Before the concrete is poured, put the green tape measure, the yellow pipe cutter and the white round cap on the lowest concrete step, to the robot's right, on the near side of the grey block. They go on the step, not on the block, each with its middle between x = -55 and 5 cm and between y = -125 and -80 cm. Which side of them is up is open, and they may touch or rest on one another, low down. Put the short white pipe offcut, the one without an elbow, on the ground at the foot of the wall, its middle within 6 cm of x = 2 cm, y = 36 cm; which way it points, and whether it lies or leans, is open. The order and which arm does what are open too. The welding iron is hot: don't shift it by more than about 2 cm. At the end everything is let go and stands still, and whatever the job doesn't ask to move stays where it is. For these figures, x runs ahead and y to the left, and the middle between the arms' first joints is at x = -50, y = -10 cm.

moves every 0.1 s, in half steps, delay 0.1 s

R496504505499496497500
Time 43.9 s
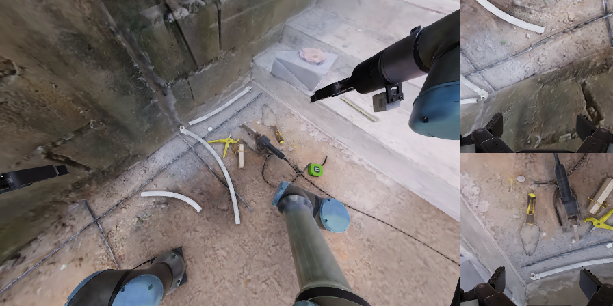C567 R575581339485588545406502466087 L384579272485587547405501469088

R485520520495482494500
R468542542493462489500
R445568562489444482500
R418594573488428477500
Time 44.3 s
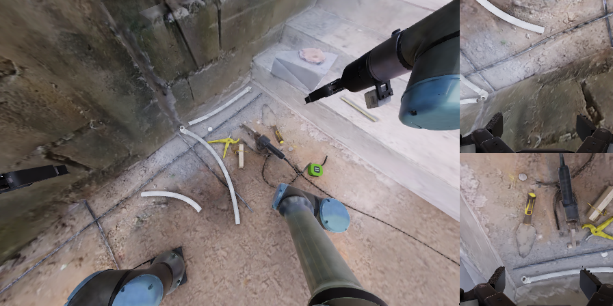C567 R573584342484590541410504456087 L384579272485587547405501469088

R388620576486414472500
R359646569486404472500
R333668552486398470500
R313684527486396470500
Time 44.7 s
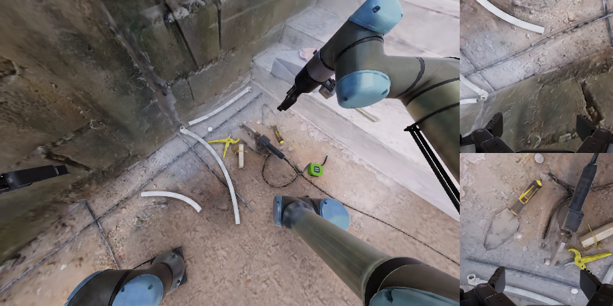C567 R550609356482596521452510413087 L384579272485587547405501469088

R308690498488396471500
R314688473489400474500
R335676452491410476500
R361652443494424479500
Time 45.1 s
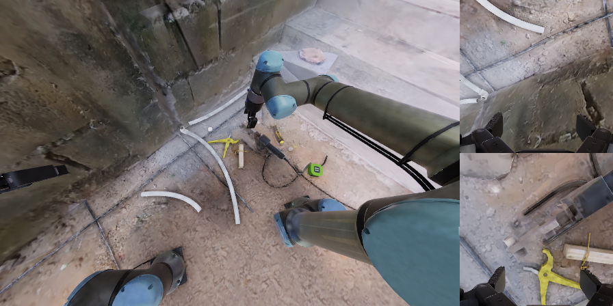C567 R516644355492600504516506402087 L384579272485587547405501469088

R397618447497442484500
R436574463497464491500
R474532483497484495500
R492506498
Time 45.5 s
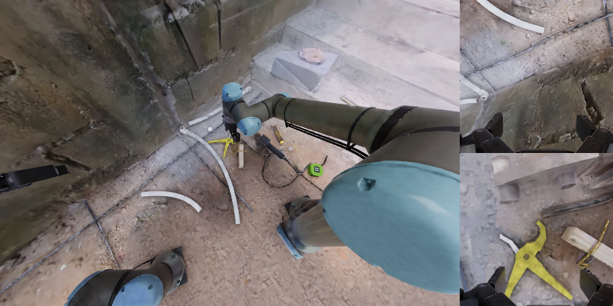C567 R499663347500600500549500413087 L384579272485587547405501469088

hold
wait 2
R492526512
R483576534
R480598542
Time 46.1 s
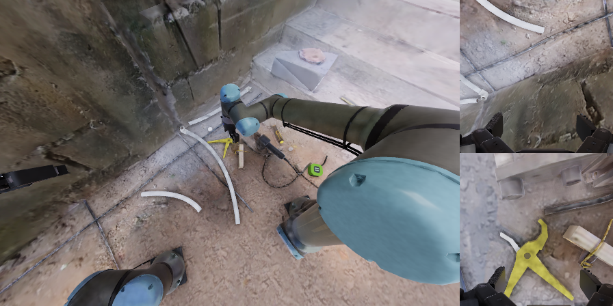C567 R498665347501600500549499413087 L384579272485587547405501469088

R487564527
R497520510
hold
hold
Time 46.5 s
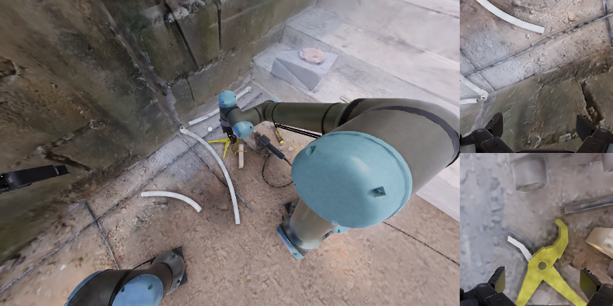C567 R496677352501600500550499413087 L384579272485587547405501469088

hold
R502516501
R502546501
R503560497
R503540497
R503512499
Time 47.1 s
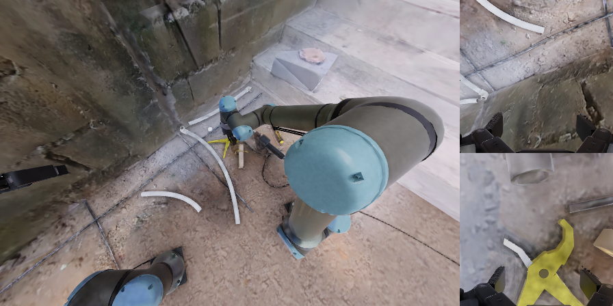C567 R496683352501600500549500413087 L384579272485587547405501469088

hold
hold
hold
R500500500500500500460
R500500500500500500460
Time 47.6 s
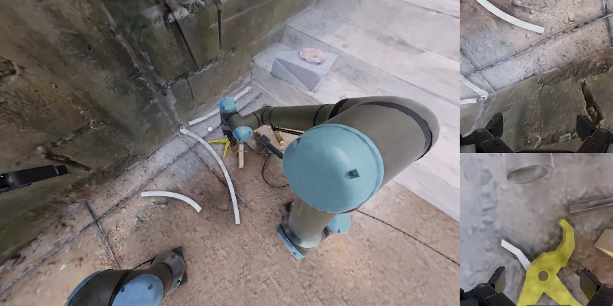C567 R496685352501600500549500413087 L384579272485587547405501469088

R500500500500500500460
R500500500500500500460
R500500500500500500460
R500500500499500502460
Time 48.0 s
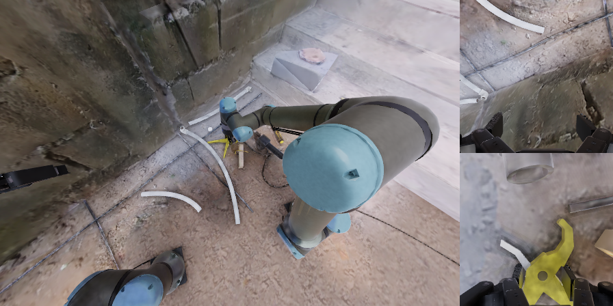C567 R496685352501600500549500413049 L384579272485587547405501469088

R500500500499500502460
R500500500500500500460
hold
hold
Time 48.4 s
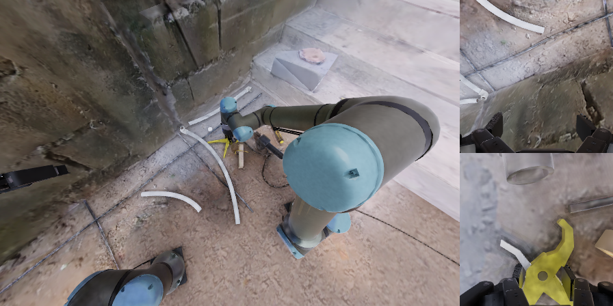C567 R496685352500600500549500413049 L384579272485587547405501469088

hold
hold
R500480500500506500490
R503430505500522500490
R511362506502540501490
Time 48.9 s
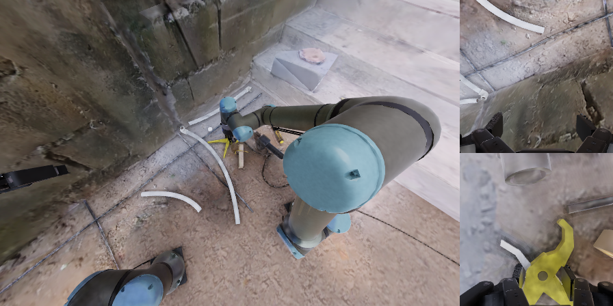C567 R496683352501600499547499412049 L384579272485587547405501469088

R520312502502556501490
R529298488502558501490
R532318479502554501490
R526374479502536501490
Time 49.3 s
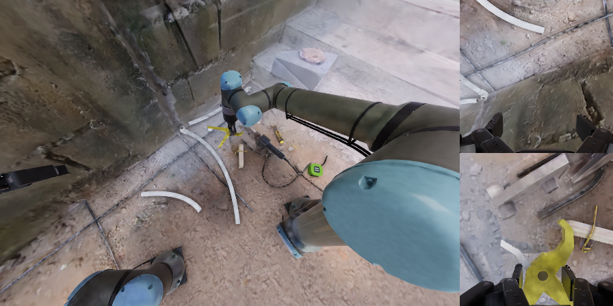C567 R500651351501600500517500401049 L384579272485587547405501469088

R514440490500518500490
R504484499
R501498503
hold
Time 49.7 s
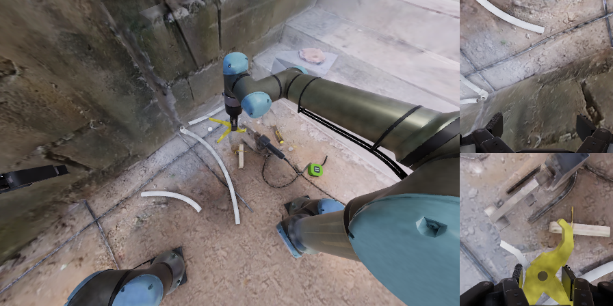C567 R502640349501600500505500400049 L384579272485587547405501469088

hold
R527492507500512500490
R593472517500540500490
R677452518500576500490
R731440506500602500490
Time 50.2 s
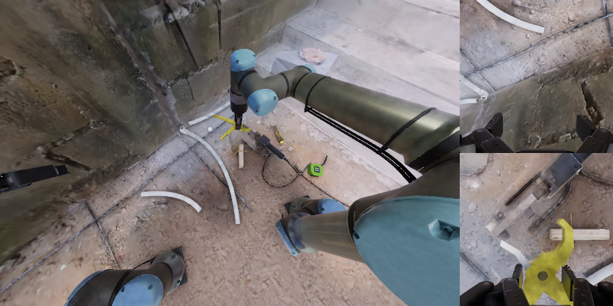C567 R512637351500600499490500401049 L384579272485587547405501469088

R738446485500610500490
R703456470500598500490
R634474469502568501490
R559488481500532500490
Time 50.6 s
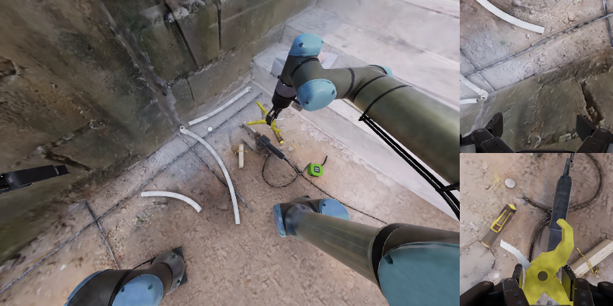C567 R552628348500600499432500426049 L384579272485587547405501469088

R513498493500508500490
hold
hold
hold
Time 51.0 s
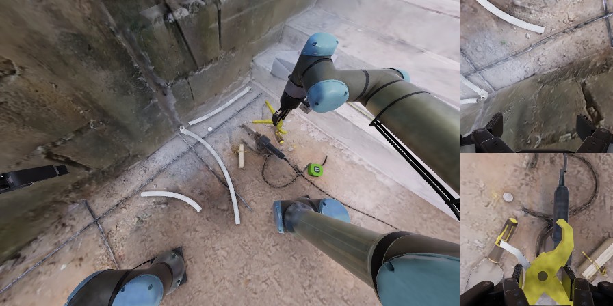C567 R556627347500600500426500433049 L384579272485587547405501469088

R507500504500504500490
R530496518500514500490
R567494540500530500490
R607488559500546500490
R642488568500560500490
R678484569500570500490
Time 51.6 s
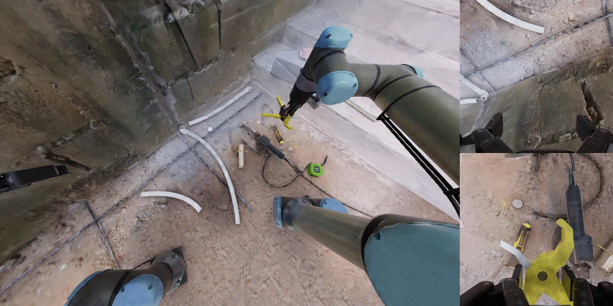C567 R570626354500600500414500449049 L384579272485587547405501469088

R707486561500578500490
R735484547500584500490
R754486526500590500490
R764486500500592500490
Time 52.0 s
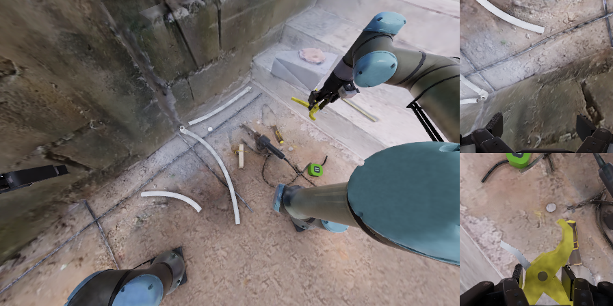C567 R608623365500600500400500497049 L384579272485587547405501469088

R766488475500592500490
R759488450500590500490
R745490428498586499490
R721492412498578499490
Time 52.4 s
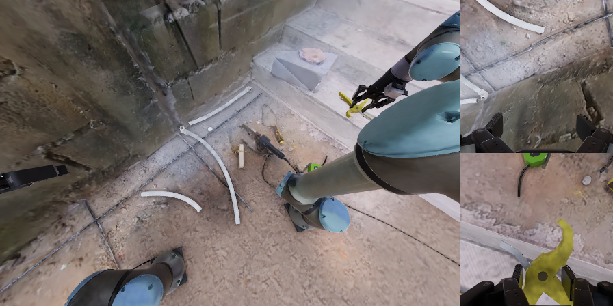C567 R656621360500600500415500553049 L384579272485587547405501469088

R691496407500568500490
R655496413500556500490
R615498429500542500490
R569498455500526500490
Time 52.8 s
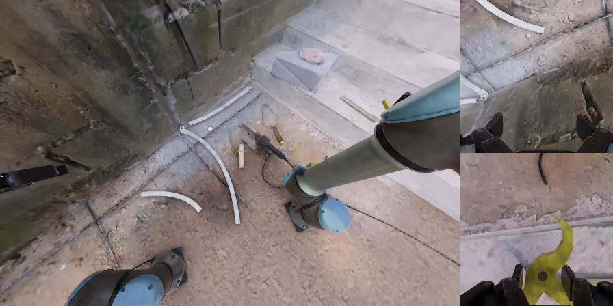C567 R690620344500600500444500583049 L384579272485587547405501469088

R528500479500510500490
R508498496
hold
hold
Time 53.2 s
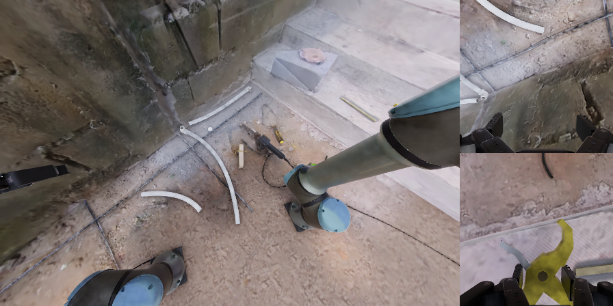C567 R696620340500600500450500587049 L384579272485587547405501469088

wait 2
R540518479500508500490
R627558431500522500490
R700596377500534500490
R680592374500530500490
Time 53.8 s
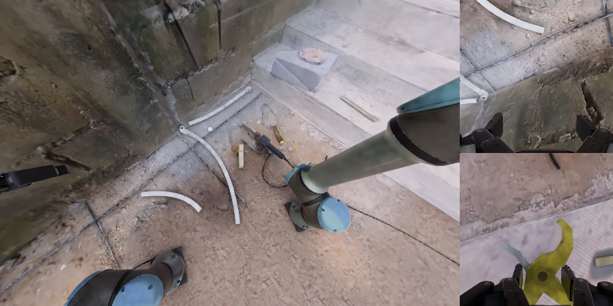C567 R709626332500600500457500590049 L384579272485587547405501469088

R595550425500516500490
R526512479
hold
hold
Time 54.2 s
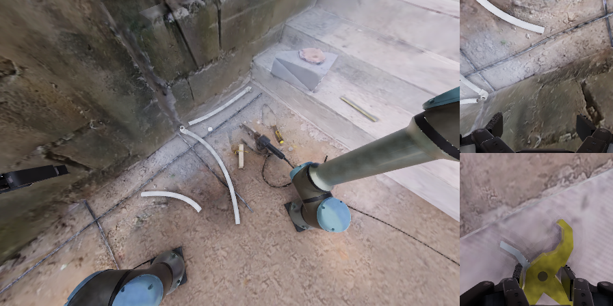C567 R726635320500600500466500594049 L384579272485587547405501469088

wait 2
R500510500
R500528500
R500536500
R498524499
R500508500
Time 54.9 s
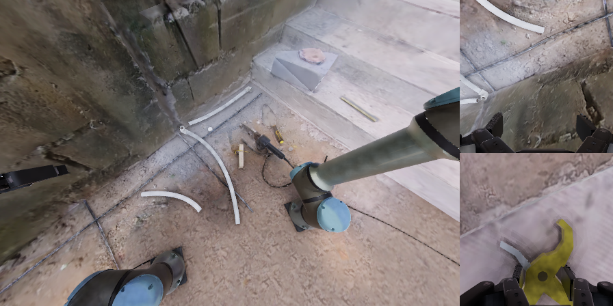C567 R726639320500600500466500594049 L384579272485587547405501469088

hold
hold
hold
R498502499500500500521
R498500499500500500521
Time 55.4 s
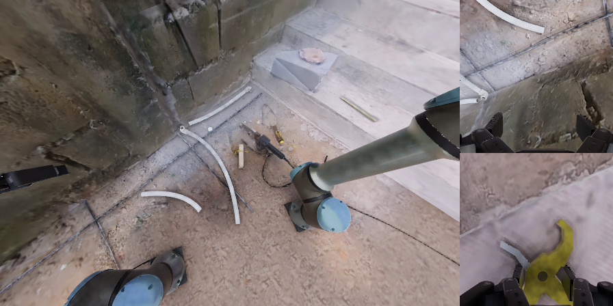C567 R726639320500600500466500594049 L384579272485587547405501469088

R498488499500500500521
R500474500500500500515
R502462501
R502462501
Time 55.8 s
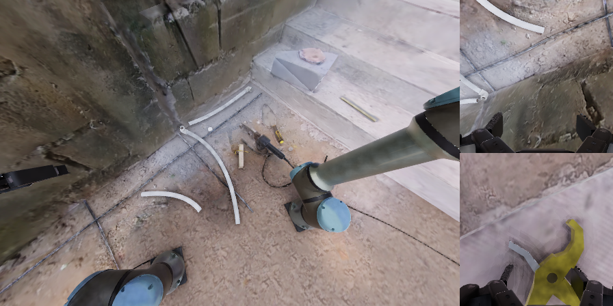C567 R726637320499600500466500594069 L384579272485587547405501469088

R500462500
R500466500
R500476500
R502488501
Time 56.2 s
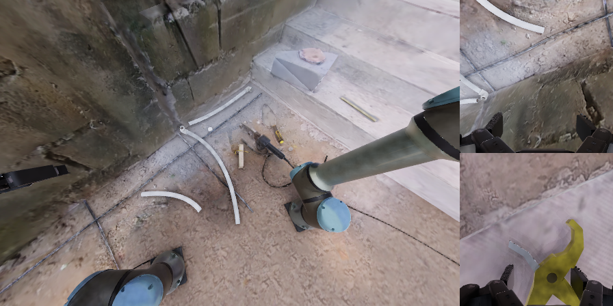C567 R726632320499600500466500594069 L384579272485587547405501469088

R502494501
R502494501
R500496500
hold
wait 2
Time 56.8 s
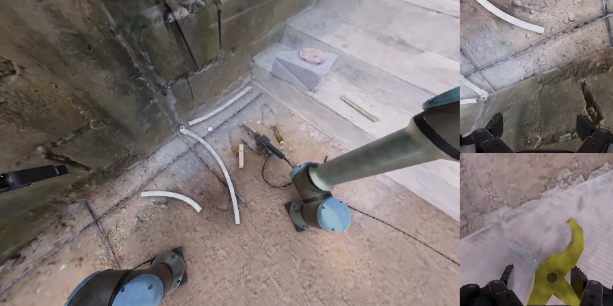C567 R726631320500600500466500594069 L384579272485587547405501469088

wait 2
R500510500499500502500
R500520500
R500526500499500504500
R500526500498500506500
R500524500
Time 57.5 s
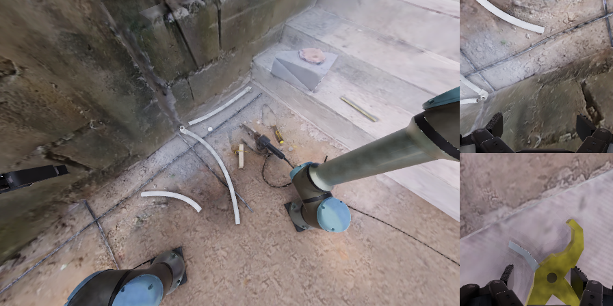C567 R726633320499600499466500594069 L384579272485587547405501469088

R500520500
R500520500499500502500
R500518500
R500518500499500504500
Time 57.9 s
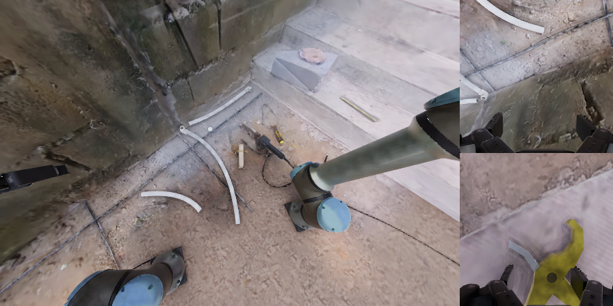C567 R726636320497600499466500594069 L384579272485587547405501469088

R500516500
R500514500
R500510500
R500512500
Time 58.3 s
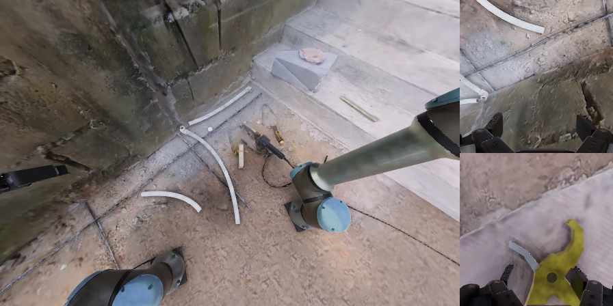C567 R726638320496600498466500594069 L384579272485587547405501469088

R500514500
R500512500
R497510501
R497510501
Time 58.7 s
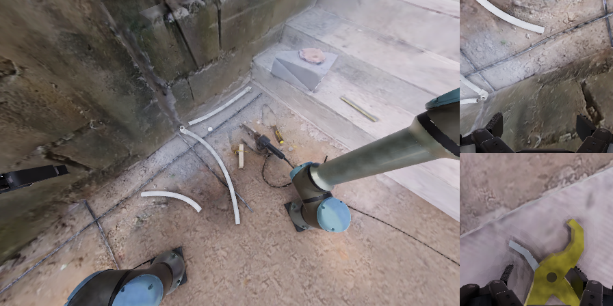C567 R726640320496600498466500594069 L384579272485587547405501469088

R499510502
R500510500
R499508502
R499506504
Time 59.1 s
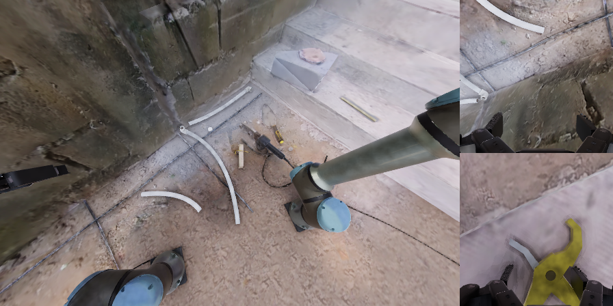C567 R726641320496600498466500594069 L384579272485587547405501469088

R500506506
R501504504
R503504505
R503504505
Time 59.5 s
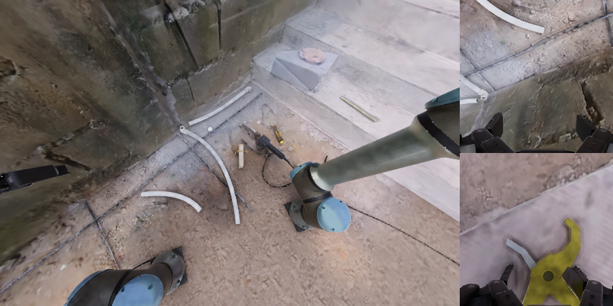C567 R726641321496600498466500594069 L384579272485587547405501469088

R502504507
R501502504
hold
hold
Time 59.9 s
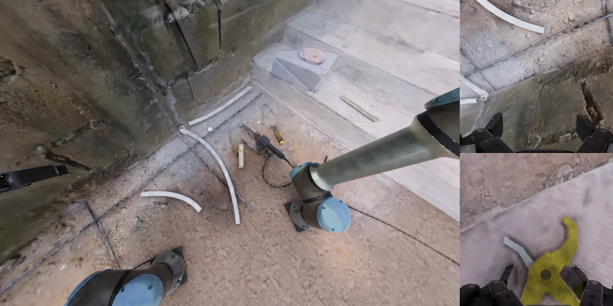C567 R726642322496600498466500594069 L384579272485587547405501469088

hold
R500490500
R500478500501500498500
R500468500
R500464500502500494500
R500464500
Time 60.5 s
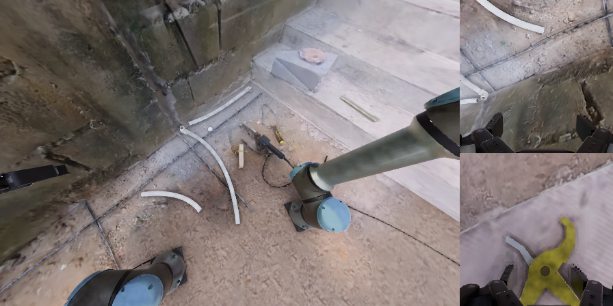C567 R726638322496600499466500594069 L384579272485587547405501469088

R500464500502500494500
R500466500
R500476500
R500488500
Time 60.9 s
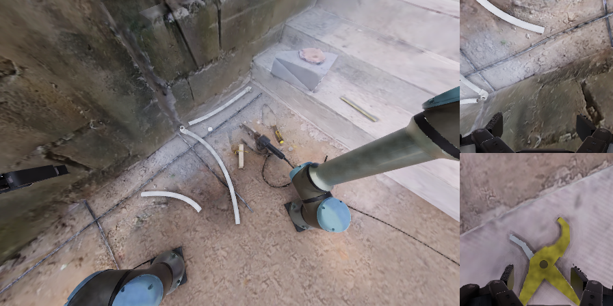C567 R726632322499600499466500594069 L384579272485587547405501469088

hold
hold
hold
hold
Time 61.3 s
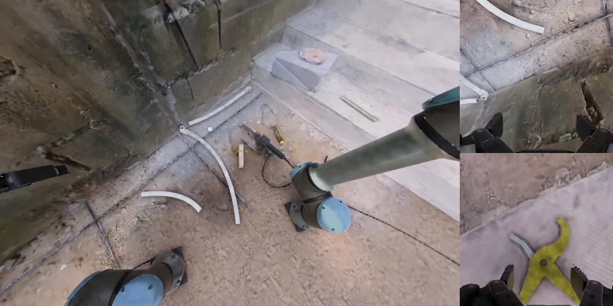C567 R726631322499600499466500594069 L384579272485587547405501469088

hold
R494500511501498498500
R478498537501490498500
R449498576501478498500
R416496614500466500500
R381496643500456500500
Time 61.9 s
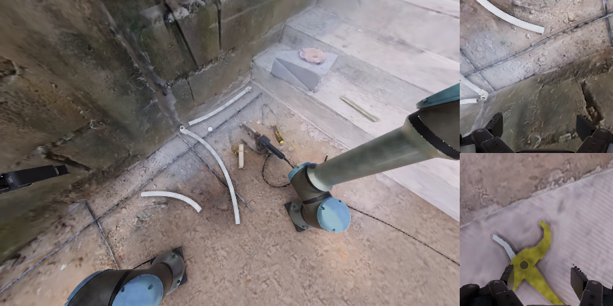C567 R720631331500600500458500591069 L384579272485587547405501469088

R350494664500446500500
R314492676500438500500
R281492676500432500500
R246492665499426502500
